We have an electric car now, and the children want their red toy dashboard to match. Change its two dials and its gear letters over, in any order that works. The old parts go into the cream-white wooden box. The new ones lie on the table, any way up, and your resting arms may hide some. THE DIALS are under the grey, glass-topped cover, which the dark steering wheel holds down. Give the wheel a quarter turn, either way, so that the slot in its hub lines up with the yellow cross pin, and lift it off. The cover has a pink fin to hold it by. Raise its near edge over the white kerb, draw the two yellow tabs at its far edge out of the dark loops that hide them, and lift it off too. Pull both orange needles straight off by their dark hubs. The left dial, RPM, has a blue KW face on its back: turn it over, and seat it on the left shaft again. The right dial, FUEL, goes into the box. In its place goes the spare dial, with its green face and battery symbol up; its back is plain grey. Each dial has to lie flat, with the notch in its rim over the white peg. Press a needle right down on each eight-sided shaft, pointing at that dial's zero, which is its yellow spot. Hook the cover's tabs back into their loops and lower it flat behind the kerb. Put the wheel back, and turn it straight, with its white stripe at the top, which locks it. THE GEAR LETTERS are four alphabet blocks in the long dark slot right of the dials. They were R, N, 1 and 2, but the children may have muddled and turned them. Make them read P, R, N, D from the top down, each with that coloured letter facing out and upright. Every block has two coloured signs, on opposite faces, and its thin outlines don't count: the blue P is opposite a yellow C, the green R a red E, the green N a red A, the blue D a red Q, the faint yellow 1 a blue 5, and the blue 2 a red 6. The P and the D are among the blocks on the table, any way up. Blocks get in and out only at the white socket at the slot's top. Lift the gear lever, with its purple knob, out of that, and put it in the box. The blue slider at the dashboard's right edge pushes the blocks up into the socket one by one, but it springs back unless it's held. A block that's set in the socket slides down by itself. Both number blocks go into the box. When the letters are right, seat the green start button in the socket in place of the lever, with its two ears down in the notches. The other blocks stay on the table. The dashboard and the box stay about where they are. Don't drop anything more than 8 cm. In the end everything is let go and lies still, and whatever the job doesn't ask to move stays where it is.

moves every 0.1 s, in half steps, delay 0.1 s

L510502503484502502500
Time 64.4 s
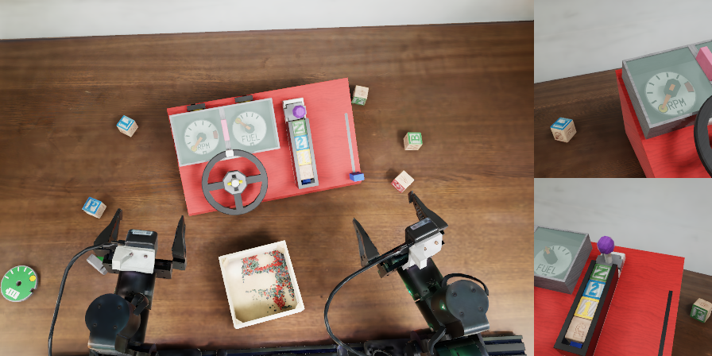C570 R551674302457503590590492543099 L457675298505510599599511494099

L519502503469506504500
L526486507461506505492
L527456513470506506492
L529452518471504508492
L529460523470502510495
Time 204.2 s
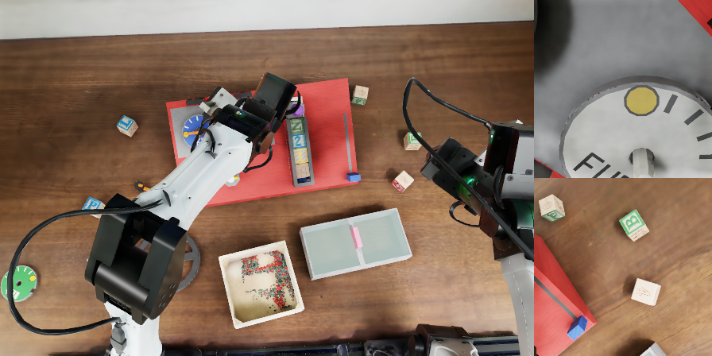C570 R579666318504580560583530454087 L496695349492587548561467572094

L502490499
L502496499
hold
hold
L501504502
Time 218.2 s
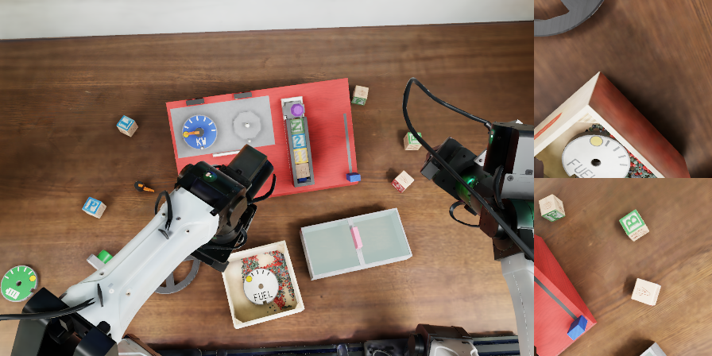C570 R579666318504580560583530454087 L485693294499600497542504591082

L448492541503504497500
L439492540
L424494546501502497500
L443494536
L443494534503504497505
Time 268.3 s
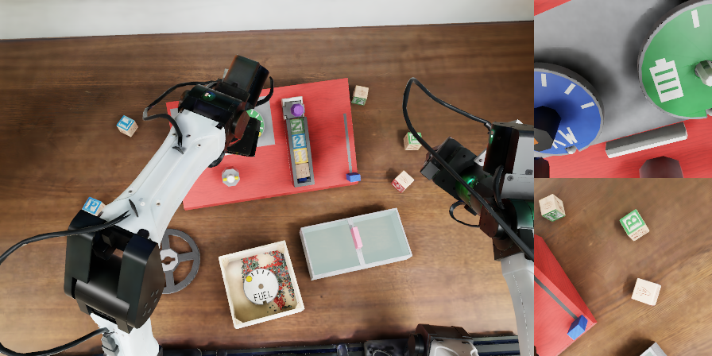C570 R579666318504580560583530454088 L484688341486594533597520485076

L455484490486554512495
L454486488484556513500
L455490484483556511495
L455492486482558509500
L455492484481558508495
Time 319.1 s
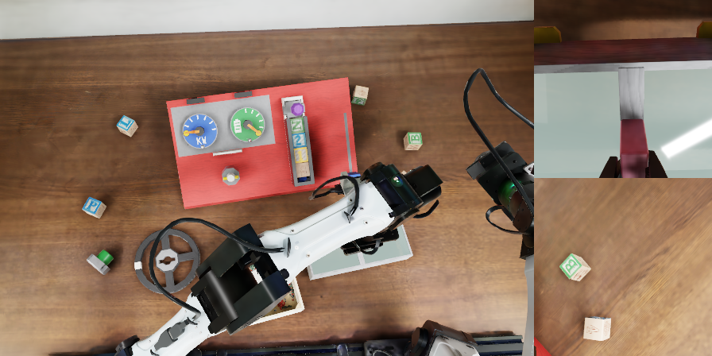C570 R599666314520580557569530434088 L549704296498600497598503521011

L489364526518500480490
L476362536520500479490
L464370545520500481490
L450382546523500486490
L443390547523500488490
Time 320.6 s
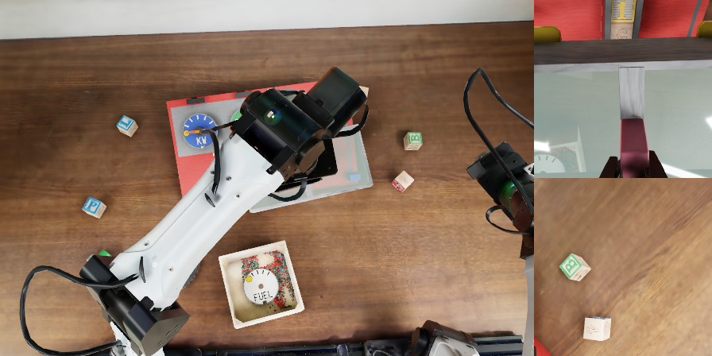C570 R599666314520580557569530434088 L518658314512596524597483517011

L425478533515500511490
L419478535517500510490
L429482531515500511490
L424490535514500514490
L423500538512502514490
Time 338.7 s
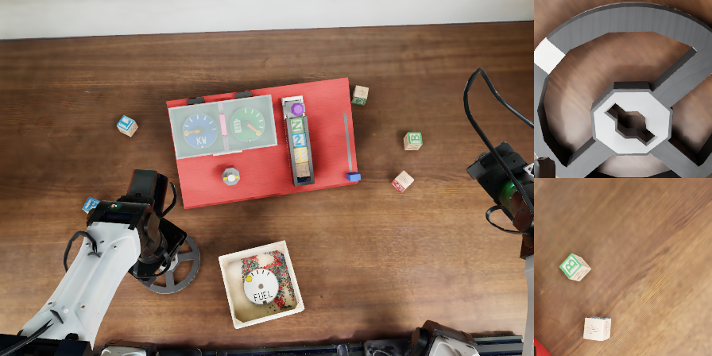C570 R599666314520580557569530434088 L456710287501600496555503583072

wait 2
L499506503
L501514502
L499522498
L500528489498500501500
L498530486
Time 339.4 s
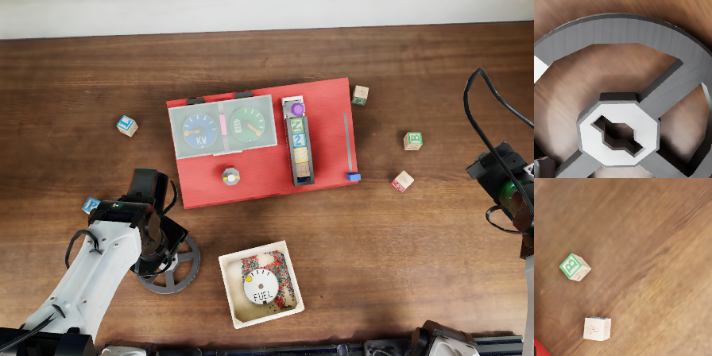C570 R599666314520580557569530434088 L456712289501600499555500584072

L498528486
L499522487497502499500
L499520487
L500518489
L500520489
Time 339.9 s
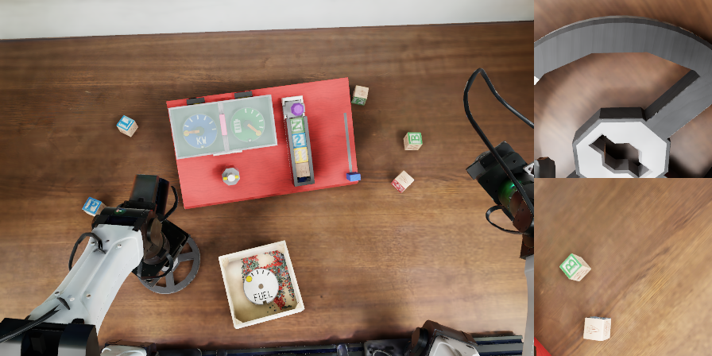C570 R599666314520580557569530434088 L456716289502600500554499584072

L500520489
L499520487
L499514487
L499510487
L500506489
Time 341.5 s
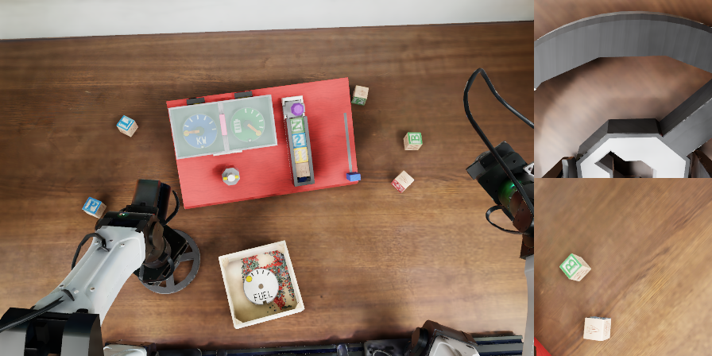C570 R599666314520580557569530434088 L456719287502600498555501583048

L500500500500500500460
L500500500500500500460
L500500500500500500460
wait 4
L502468504503500501490
L502436506
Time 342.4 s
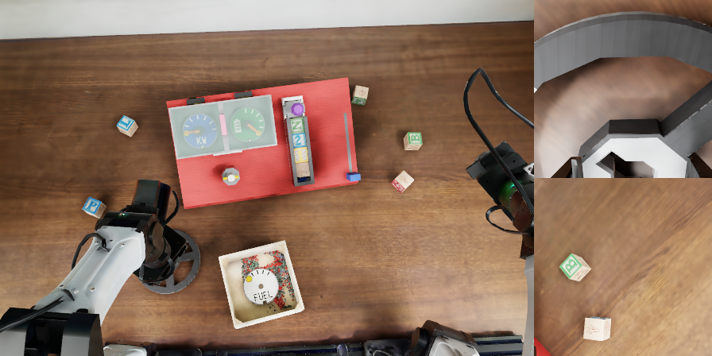C570 R599666314520580557569530434088 L456719287502600498555501583045

L518400538516502508490
L533376586538504513490
L552378606550504516490
L560388605551500520490
L560410588547496515490
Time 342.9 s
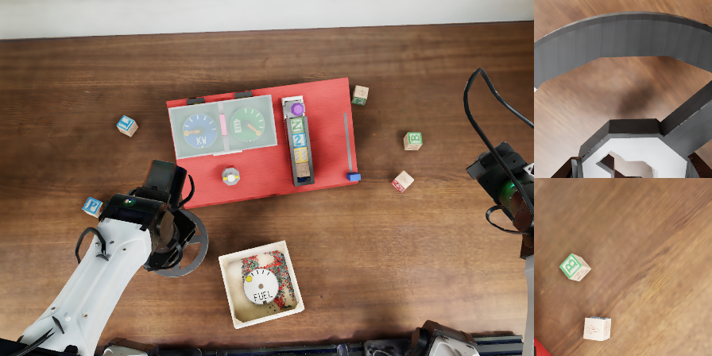C570 R599666314520580557569530434088 L463703295498600509560494579045

L554426575541490511490
L550438570538490508490
L537450558531490507490
L542450556532492504490
L553450556535492501490
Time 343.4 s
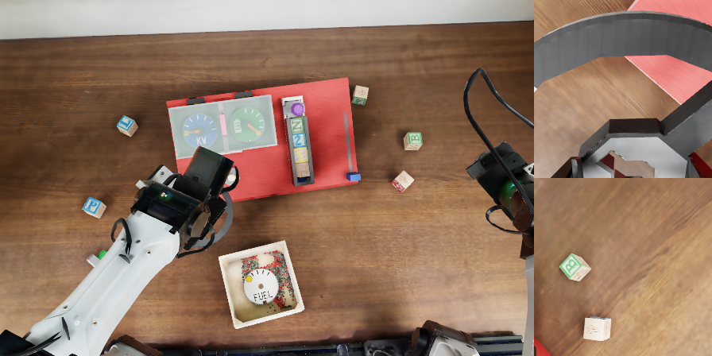C570 R599666314520580557569530434088 L474693306494596529562481576045

L563448559537494500490
L556460557532492500490
L543472554528492499490
L535478548523492499490
L522476534519494499490
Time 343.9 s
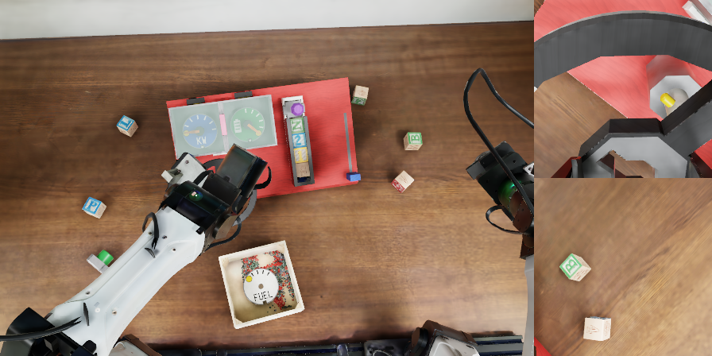C570 R599666314520580557569530434088 L485691314495590543561469573045

L515480531515496500490
L508486531513496499490
L507492527511496500490
L503496524510496503490
L500498522508498503490
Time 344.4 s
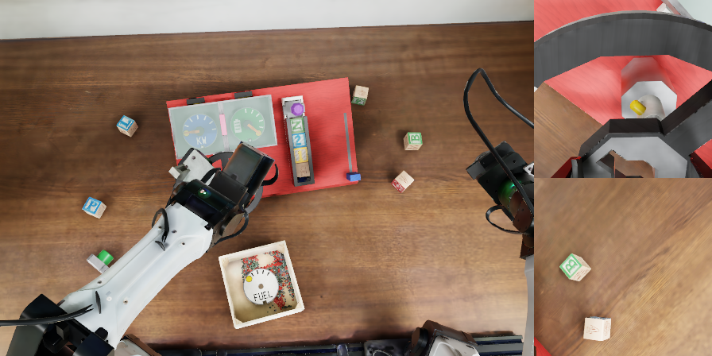C570 R599666314520580557569530434088 L488692317496588547560465572045

L498502520506498504490
L494504517506498504490
L493504516504498505490
L491502510502496506490
L492500507502496506490
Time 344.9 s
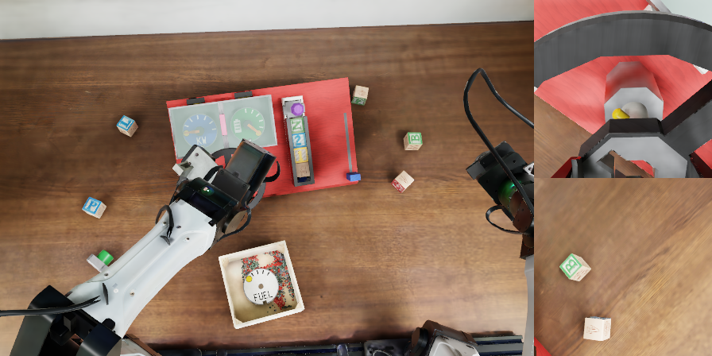C570 R599666314520580557569530434088 L489694320496587548560463571045

L492496507504496505490
L492494507505496502490
L492492507505496502490
L490494508504496505490
L491494506504498505490
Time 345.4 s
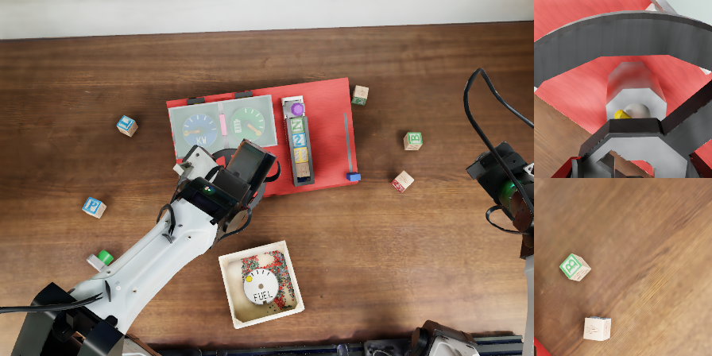C570 R599666314520580557569530434088 L489694320496588548560464571045

L493494505
L495496504
L497496503
L499496503
hold
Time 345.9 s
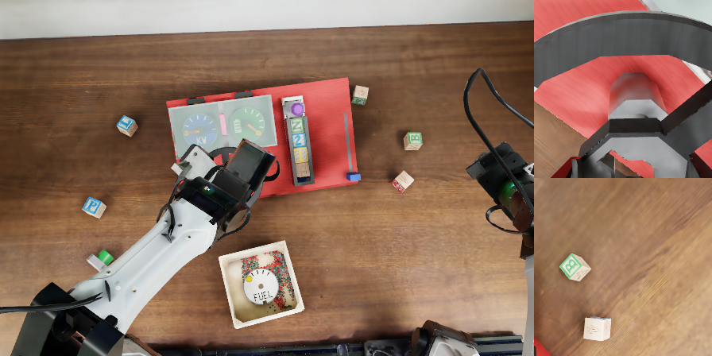C570 R599666314520580557569530434088 L487694320494587549560464572045

hold
hold
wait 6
L503500501
L503502503
L504504505497500499490
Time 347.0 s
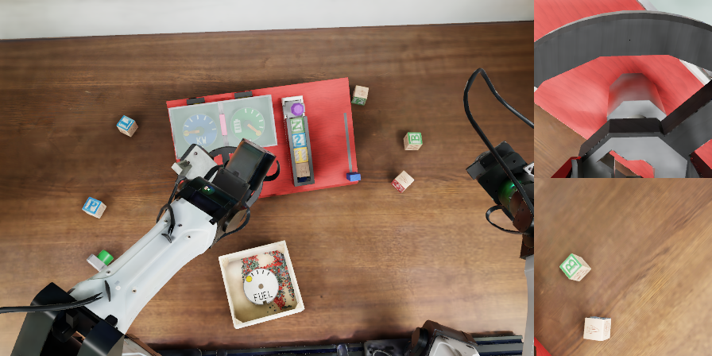C570 R599666314520580557569530434088 L488694321494587550560464571045

L503508503
L504508505
L507510506
L507510506
L509506505
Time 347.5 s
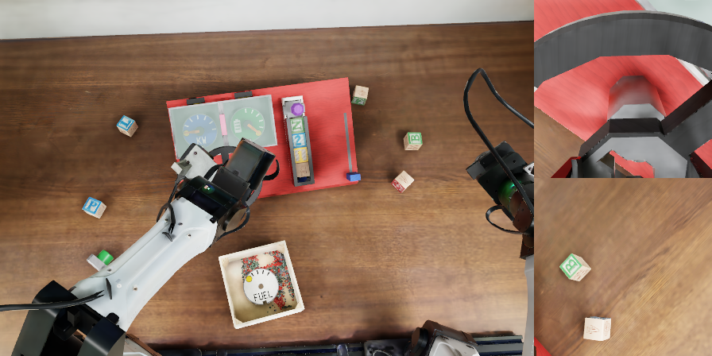C570 R599666314520580557569530434088 L487694321493587549560464572045

L508504503
L508504503
L508504503
L508504503
L506502504
L506498504
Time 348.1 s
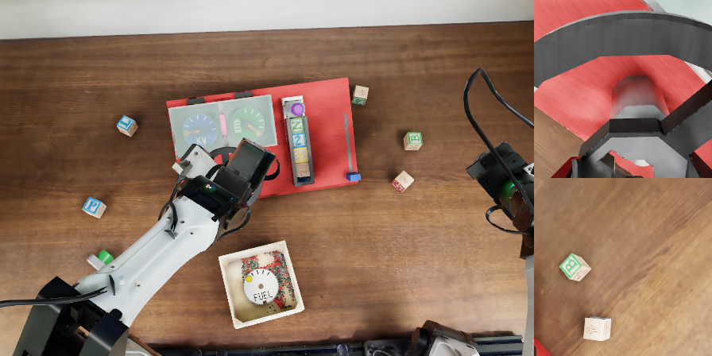C570 R599666314520580557569530434088 L487695321493587549560465572045

L506496504
L505496502
hold
hold
hold
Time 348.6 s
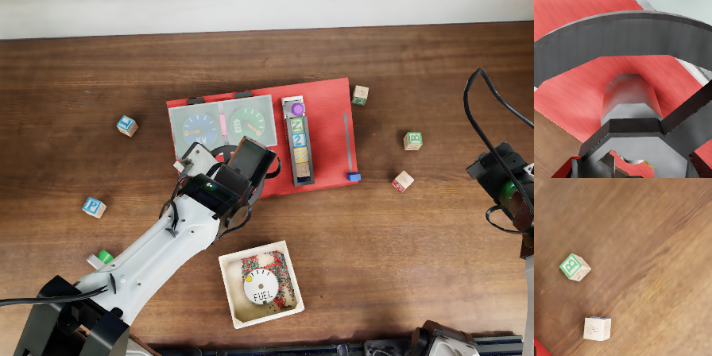C570 R599666314520580557569530434088 L488695322494587549560464572045

hold
L500504500498500501490
L499508503
L500510504
L498510505
L498510505498500501490
L496510506
L497508503
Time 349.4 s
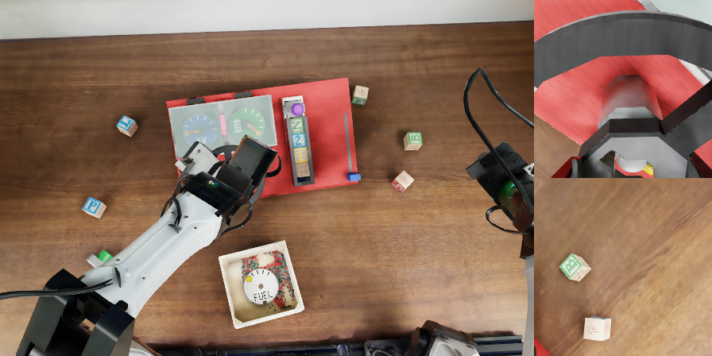C570 R599666314520580557569530434088 L488696323494588548560465572045

L498506501
L500504500
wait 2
L499508503
L500512506
L499514507
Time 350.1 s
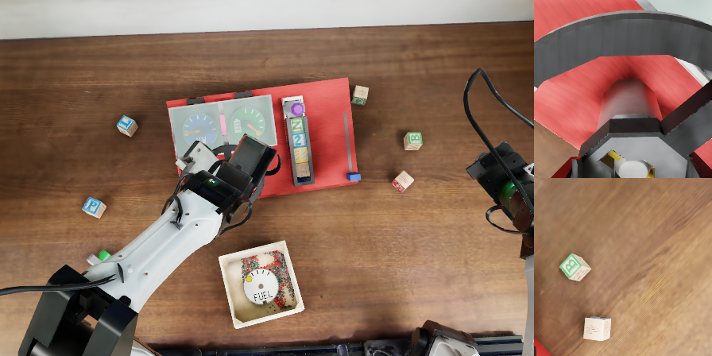C570 R599666314520580557569530434088 L488698323493588548560465572045

L499514507
L499512507
L500508504
L501506502
hold
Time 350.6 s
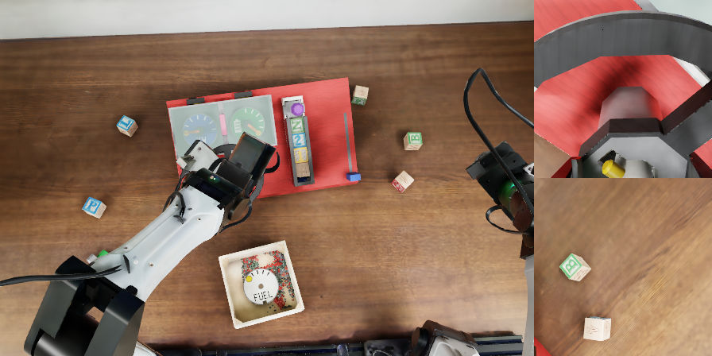C570 R599666314520580557569530434088 L488700325493588547560466572045

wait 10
L500504500499528518490
L500504500496556534490
L500504500495580547490
L500504500494592554490
L502504499493598557490
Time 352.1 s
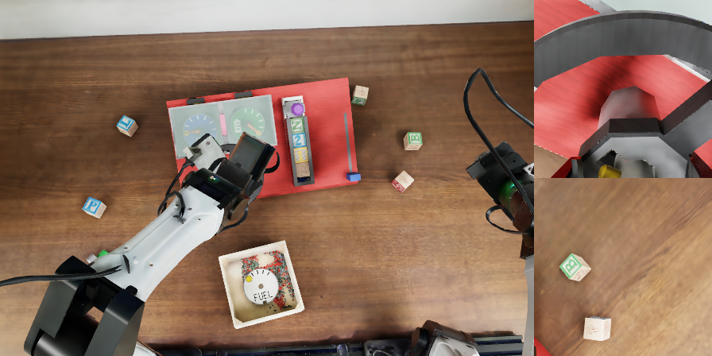C570 R599666314520580557569530434088 L488700325492588547580477556045

L502504499492602559490
L502504499492604559490
L502504499492604559490
L504504498490604560490
L504504500490604560490
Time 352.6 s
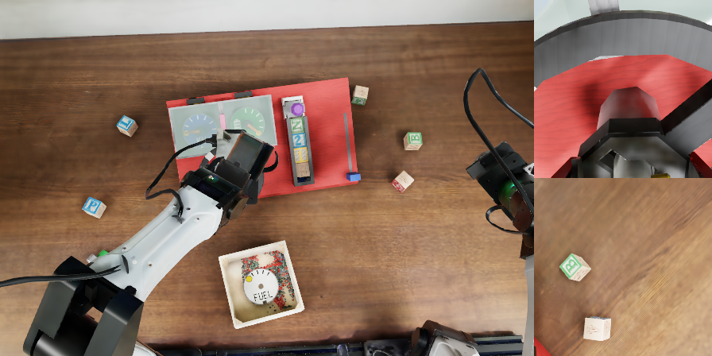C570 R599666314520580557569530434088 L488700324491587548599511499045

L503502501493588551490
L504500498493570542490
L504500498496546528490
L504500500496528517490
L504502498497514508490
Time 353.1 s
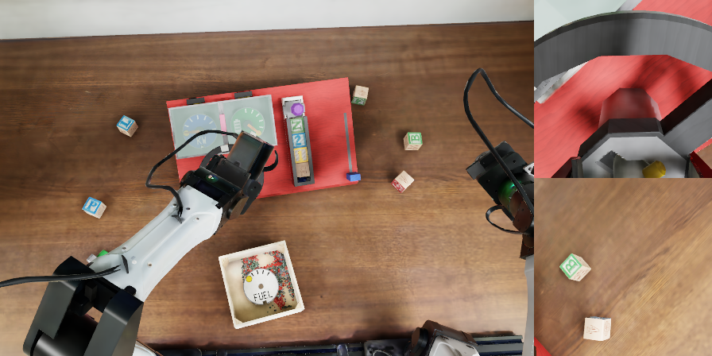C570 R599666314520580557569530434088 L488700324490587549583535456045

L504500500497508503490
L504500500
L504500500
L504500500
L504500500
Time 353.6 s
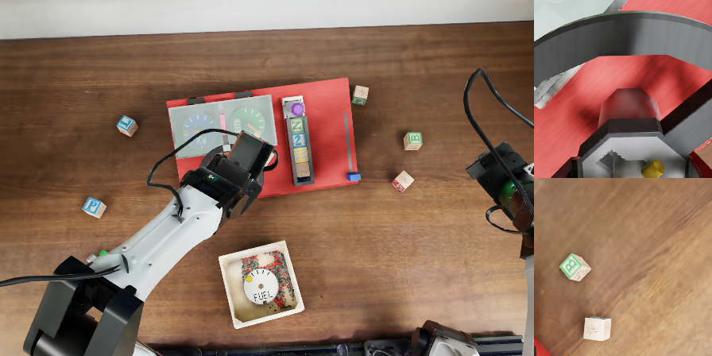C570 R599666314520580557569530434088 L488700324490587549580537452045

L504500500
L504500500
L504500500
L504500500
L504500500
L504500500499500498523
L504500500499500498523
L504500498499500498520
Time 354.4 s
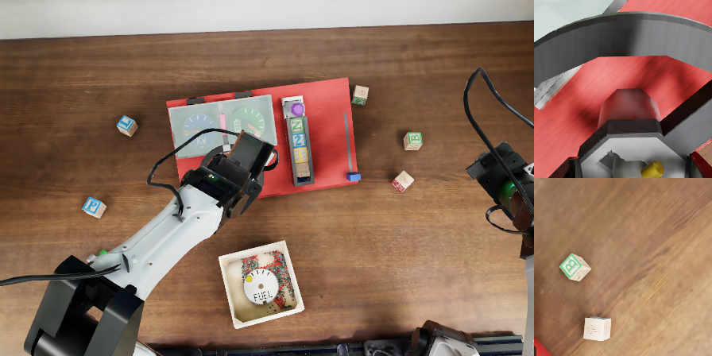C570 R599666314520580557569530434088 L488700325490587548579536451056

L501496497
L499494498
L499494498
L499494498
L499494498
L499494498
L499484492
L500472485
L501462482
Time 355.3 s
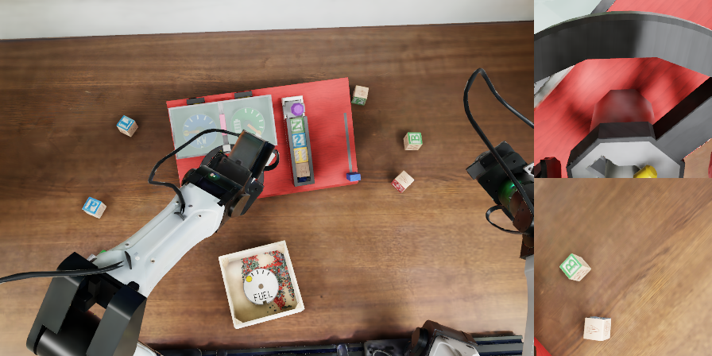C570 R599666314520580557569530434088 L488701324490588547579536451067

L507452484
L509464490506500498500
L507478497
L504490498
L501492497
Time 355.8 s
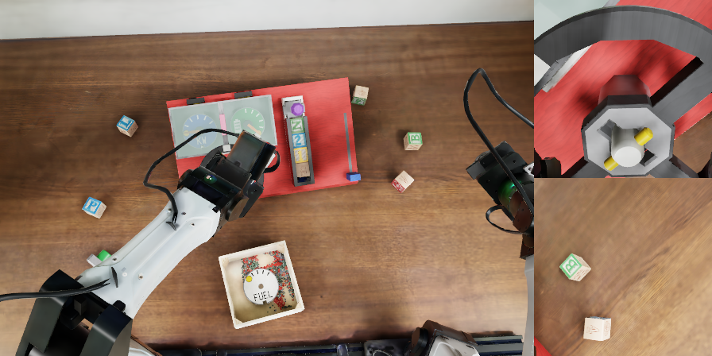C570 R599666314520580557569530434088 L489695322491588547580535451067

L501492497
L501492497
L500492500
L498492501
L498494501
hold
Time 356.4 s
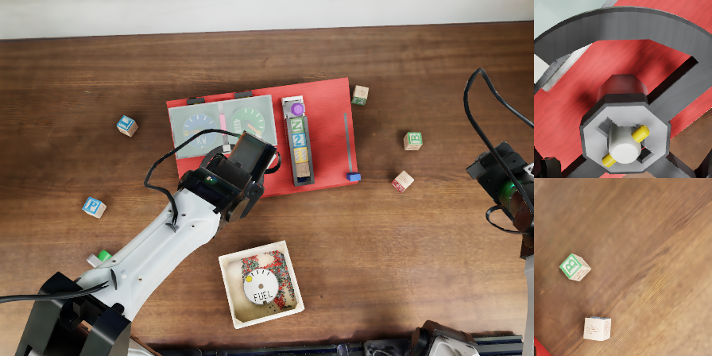C570 R599666314520580557569530434088 L489695321491587548580535451067

hold
hold
hold
L515468505
L531438507504502498500
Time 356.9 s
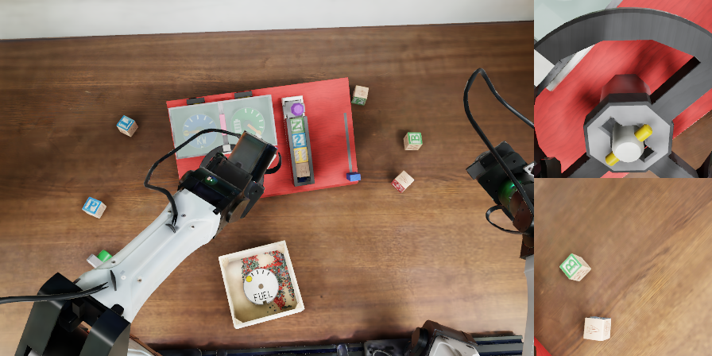C570 R599666314520580557569530434088 L489694321490587547580536451067

L557420535509502494500
L566428551509502494500
L565452560505500496496
L559482554500500500500
L550498544
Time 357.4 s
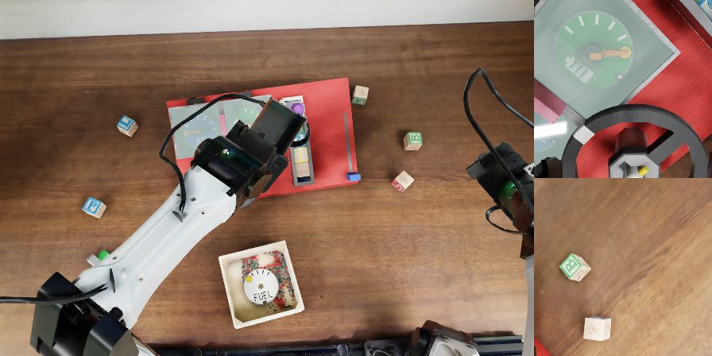C570 R599666314520580557569530434088 L501675329495584554580536452065

L554500547498502501500
L558498552500502500500
L555504549
L549516545499502503500
L541526542
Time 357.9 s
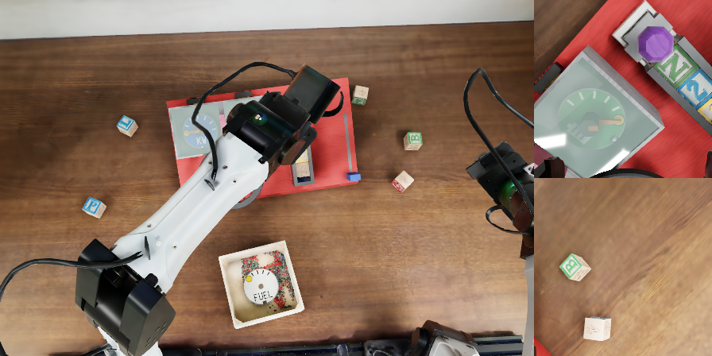C570 R599666314520580557569530434088 L512668339498582557581535452064

L534532536497502503500
L527534530
L521540524
L515546520495500504500
L509550518495502504500
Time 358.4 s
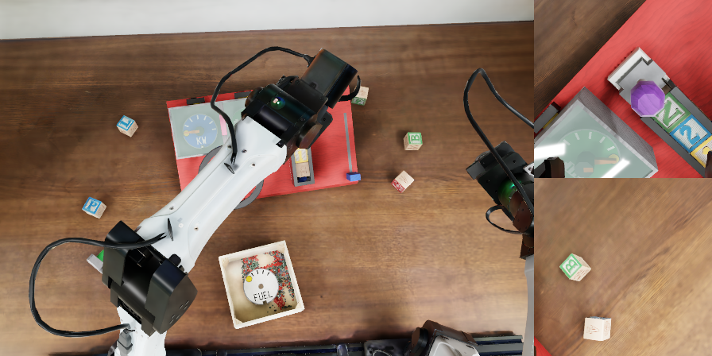C570 R599666314520580557569530434088 L517668345499581559581535453064

L510550520495502504500
L508554519493502505500
L506558519491502506500
L506554519493502505500
L505546517493502505500
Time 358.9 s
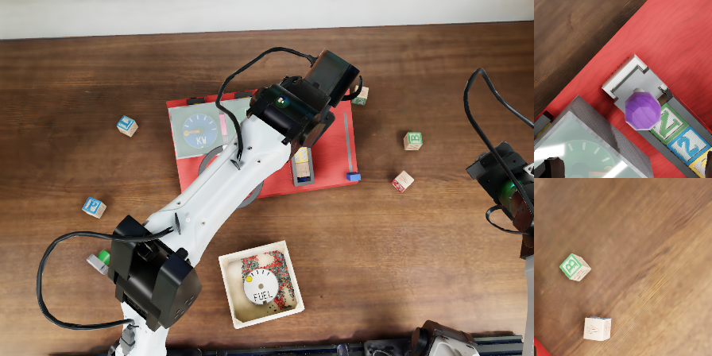C570 R599666314520580557569530434088 L519670346499581559581535453064

L503540514493502505500
L501538513493502505500
L500538511493502505500
L500538511493502505500
L501538508493502505500
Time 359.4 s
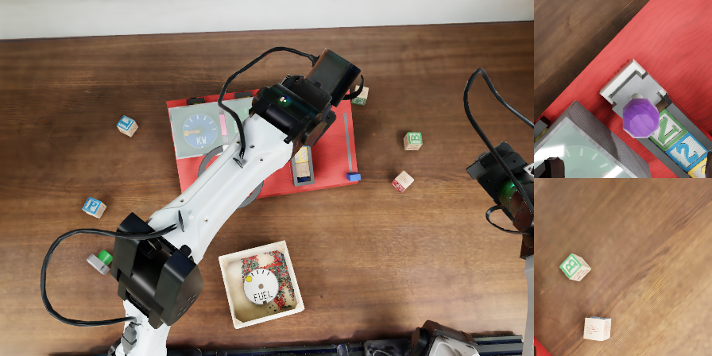C570 R599666314520580557569530434088 L520671347499581559581535453064

L500534506495502504500
L500520504
L499510503
L496510500
L496510500
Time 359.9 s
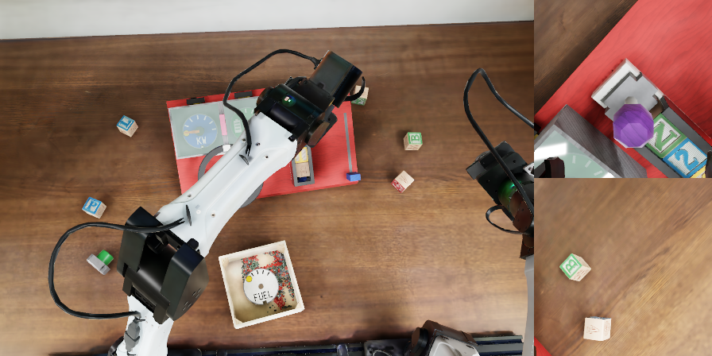C570 R599666314520580557569530434088 L520674348499581558580536451064

L496510500
L497512497
L497512497
L498508496
hold
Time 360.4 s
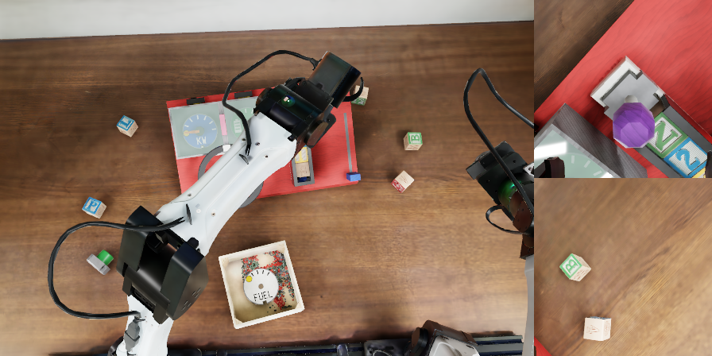C570 R599666314520580557569530434088 L520675348498582557580536451064

hold
hold
L500508506
L500514511
L500522515
L497528514
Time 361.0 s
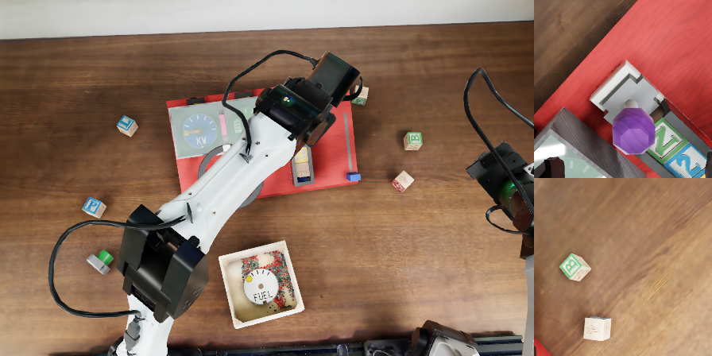C570 R599666314520580557569530434088 L520676349499582558580536452064

L497530514
L499526513
L499518509
L501516508
L501514508
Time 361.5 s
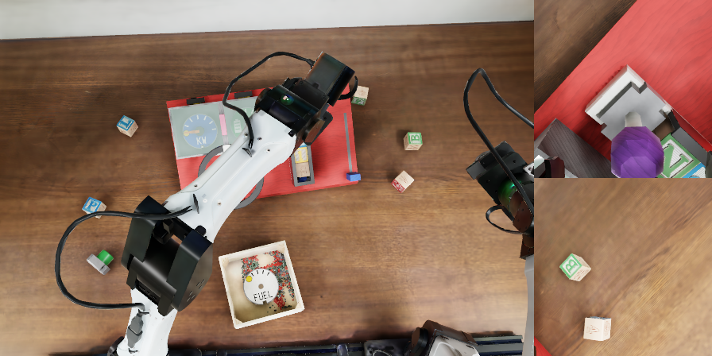C570 R599666314520580557569530434088 L520681352498582557580536452064

L500516511
L499514507
L499514507
L500512506
L502510504
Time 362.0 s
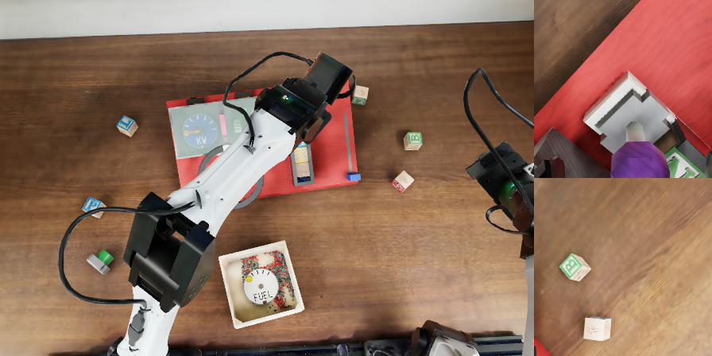C570 R599666314520580557569530434088 L519683354498582557580536452064

L501508502
hold
hold
hold
L500502500500500500460
